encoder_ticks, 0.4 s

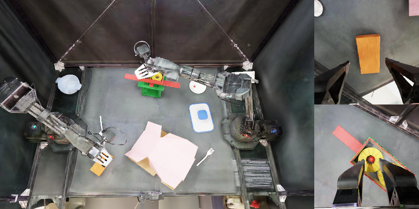R joints -20 25 -26 -20 69 44, 259 37 191, 43 24 -87, 49 -87 0, 25. L joints -33 -10 43 1 59 -89, -142 259 73, 1 1 -100, -58 -81 -1, 69. Camera -308 4 1033, 42 -2 -91, -2 -100 1
1820,2335,1757,1820,2829,2544,25,1669,1933,2540,2057,2716,1031,69

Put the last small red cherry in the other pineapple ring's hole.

1814,2294,1723,1831,2938,2605,26,1669,1933,2540,2057,2716,1031,70
